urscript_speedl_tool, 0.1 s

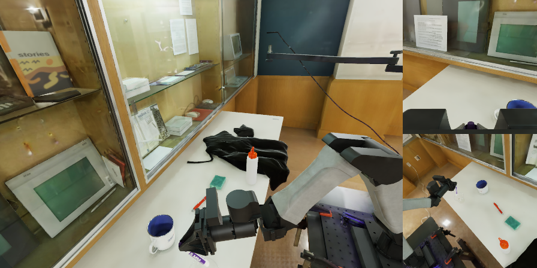R -82 505 330, -98 18 1, 1 0 100, 15. Camera 707, -3 46 89, 100 7 0

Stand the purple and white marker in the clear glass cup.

speedl(in_tool([0.000, 0.000, 0.000, 0.00, 0.00, 0.00]), a=5)
rq_move(255)
